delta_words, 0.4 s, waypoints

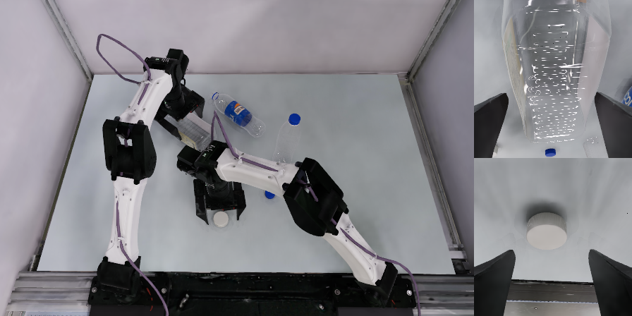R -56 921 370, 1 100 -1, 99 -1 13, 80. L -170 888 661, -3 99 14, 64 -9 77, 90. Camera 959, -1 86 52, 100 2 0

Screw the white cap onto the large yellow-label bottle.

R left 3 down 22 cw 1 close 1 L right 15 down 31 near 5 tipnear 4 tipright 5 open 1
